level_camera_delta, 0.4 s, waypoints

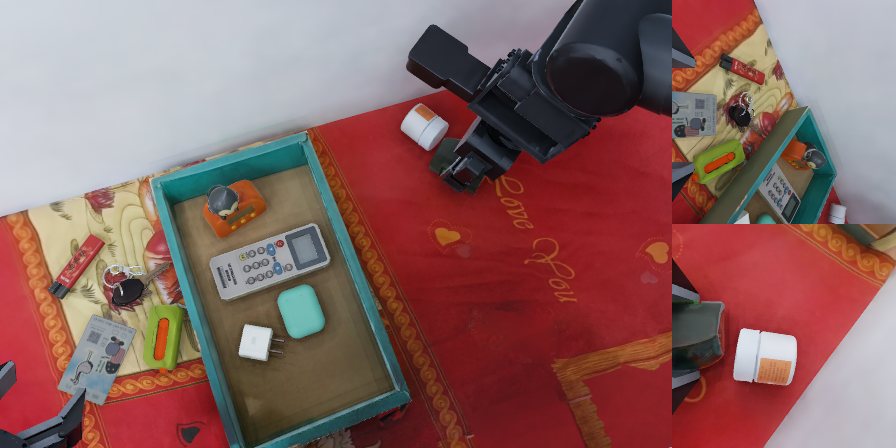R 153 810 384, -20 97 14, 56 0 83, 52. L -283 741 108, 27 57 77, 94 0 -33, 70. Camera 840, 0 94 35, 100 0 0

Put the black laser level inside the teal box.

R459434440501510502486 L500500500500500500501
